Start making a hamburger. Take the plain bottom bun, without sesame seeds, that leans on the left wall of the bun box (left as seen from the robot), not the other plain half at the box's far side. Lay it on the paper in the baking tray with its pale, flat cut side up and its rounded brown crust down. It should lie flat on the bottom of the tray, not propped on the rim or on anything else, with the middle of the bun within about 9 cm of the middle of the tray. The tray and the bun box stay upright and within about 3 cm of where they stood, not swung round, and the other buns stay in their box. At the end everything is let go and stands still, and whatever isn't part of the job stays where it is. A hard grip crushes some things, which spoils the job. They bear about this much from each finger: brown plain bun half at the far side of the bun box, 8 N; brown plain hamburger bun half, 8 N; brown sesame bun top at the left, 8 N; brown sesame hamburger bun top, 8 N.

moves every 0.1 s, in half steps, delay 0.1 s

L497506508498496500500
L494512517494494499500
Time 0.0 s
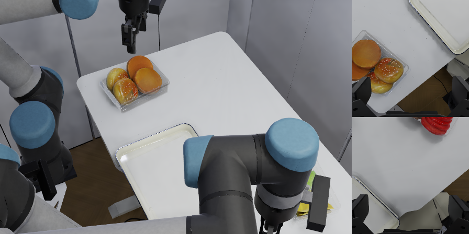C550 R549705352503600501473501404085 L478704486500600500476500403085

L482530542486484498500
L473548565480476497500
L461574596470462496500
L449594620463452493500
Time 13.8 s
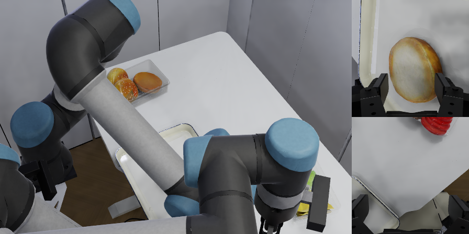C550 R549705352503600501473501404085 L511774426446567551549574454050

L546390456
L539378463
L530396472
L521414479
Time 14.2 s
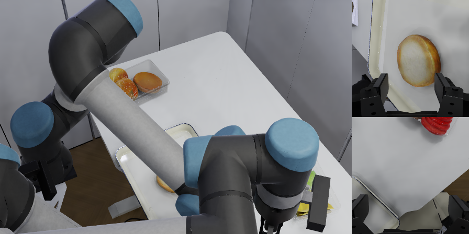C550 R549705352503600501473501404085 L517763421446567551548575454050

L514442486
L507462491
L505478495
L502486498
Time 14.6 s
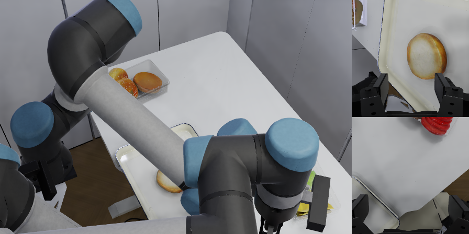C550 R549705352503600501473501404085 L519756419446566551548575454050

L502490498
L500492498
L500494498
L500496500
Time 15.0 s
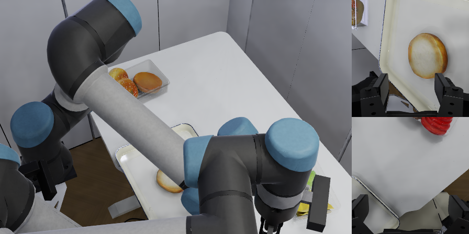C550 R549705352503600501473501404085 L519755419446566551548575454050

hold
hold
hold
hold
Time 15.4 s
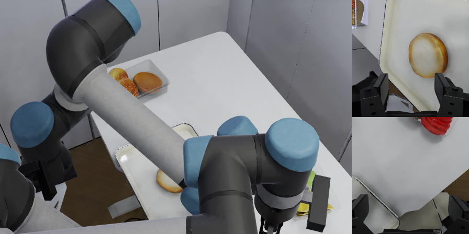C550 R549705352503600501473501404085 L519754419446567551549574454050

hold
hold
hold
hold
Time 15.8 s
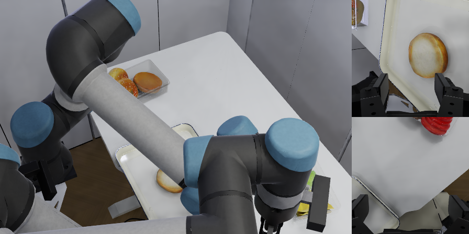C550 R549705352503600501473501404085 L519754419446567551549574454050

hold
hold
hold
hold
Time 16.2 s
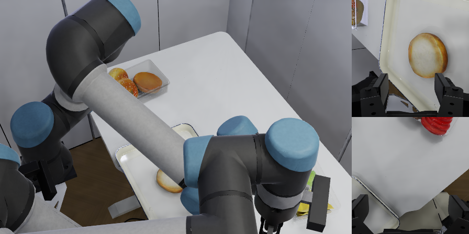C550 R549705352503600501473501404085 L519754419446567551549574454050

hold
hold
hold
hold
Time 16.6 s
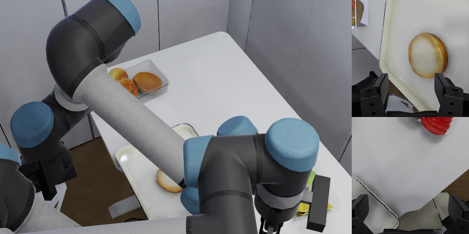C550 R549705352503600501473501404085 L519754419446567551549574454050

done
